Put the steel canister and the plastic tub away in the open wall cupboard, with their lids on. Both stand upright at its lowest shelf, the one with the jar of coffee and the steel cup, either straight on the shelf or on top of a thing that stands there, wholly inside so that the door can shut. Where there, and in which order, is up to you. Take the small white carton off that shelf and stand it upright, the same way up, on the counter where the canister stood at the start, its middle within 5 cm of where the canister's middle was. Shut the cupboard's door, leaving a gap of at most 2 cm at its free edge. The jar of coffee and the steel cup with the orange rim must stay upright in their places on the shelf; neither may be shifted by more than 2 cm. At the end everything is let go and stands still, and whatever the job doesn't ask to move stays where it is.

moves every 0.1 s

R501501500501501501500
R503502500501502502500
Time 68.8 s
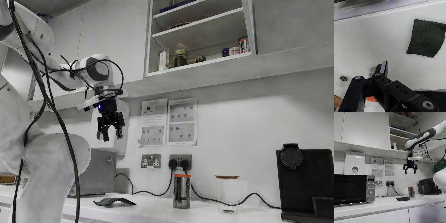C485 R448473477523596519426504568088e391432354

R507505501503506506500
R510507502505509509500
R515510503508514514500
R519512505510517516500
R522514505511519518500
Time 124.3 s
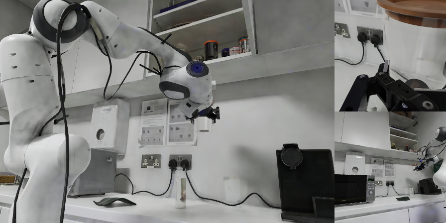C485 R538442495521528594598500478081e422413380

R470427494
R472428495
R473429496
R474430498
R475431500
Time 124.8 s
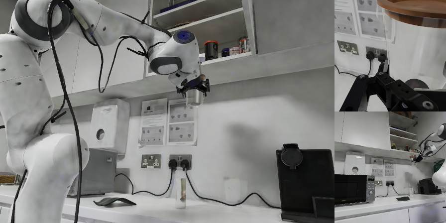C485 R529412495523527594597499477081e414415375

R477431503499500501490
R480431505
R482431507498501502490
R484431509498502502490
R487431511497502502490
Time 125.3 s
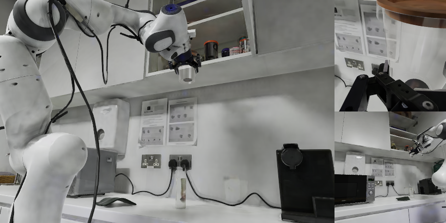C485 R520383496526524593596499474081e412414378

R490432513497502502490
R492432514496502502490
R494433514496503502490
R496440513496503502490
R498447513496502502490
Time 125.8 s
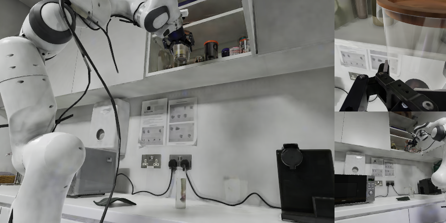C485 R514356500530524592595499470081e415412386

R501464510496501502490
R504476509496501502490
R506491506496501502490
R506499505496500502490
R505504503496500502490
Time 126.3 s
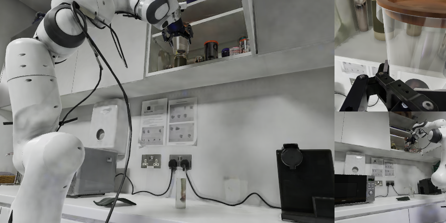C485 R514346502531524592595500468081e420411393

R504507501496500502490
R503507500496499501490
R502508500496499501490
R502506500497499501490
R502504501
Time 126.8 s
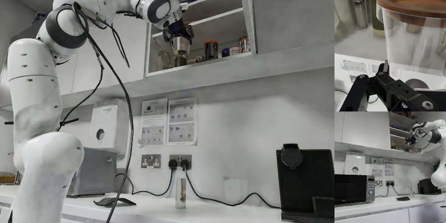C485 R514348502530527591595500468081e421411394

R501502501
hold
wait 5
R500500503
R501500507
R504501517
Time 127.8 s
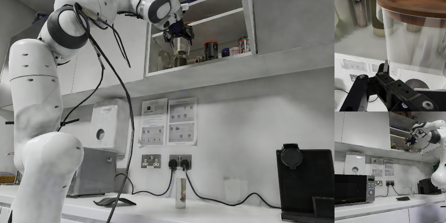C485 R515348503530528591595500469081e422411395

R508501527
R513500538
R517498546
R517496541
R518494543502503499490
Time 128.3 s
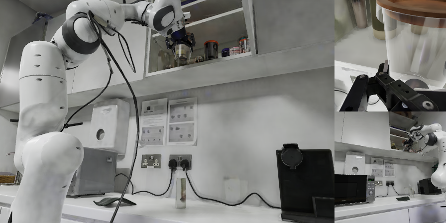C485 R518351515528530591596500471081e428411402

R518493545502503499490
R515491540503503499490
R515492542503502499490
R515493540503502498490
R514493538503502498490
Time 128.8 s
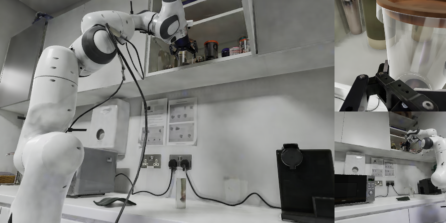C485 R523352528528531591596501470081e436413412

R510493528503502498490
R508494524503502498490
R506495521503502498490
R505495519503502499490
R504496518503502499490
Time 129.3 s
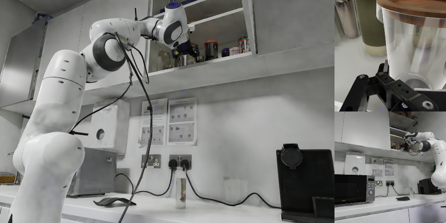C485 R526353535528530591596501471081e441415418

R504496515502502499490
R503498514502502498490
R503500513502502498490
R502502513502502499490
R501502511
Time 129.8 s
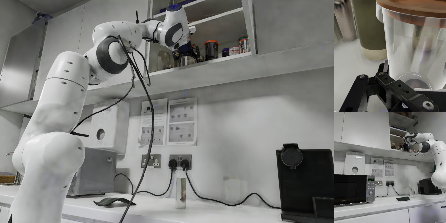C485 R527353537528529591595500470081e443416420

R501503510
R501505510
R501505509
R500505509
R500505508
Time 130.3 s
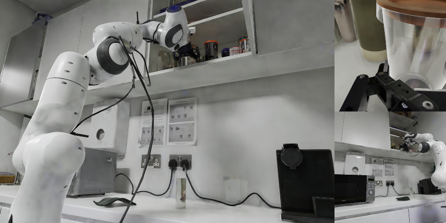C485 R527353538529528592595500470081e443416420

R500505508
R500505507
R500505507
R500505506
R500504504
R500504502
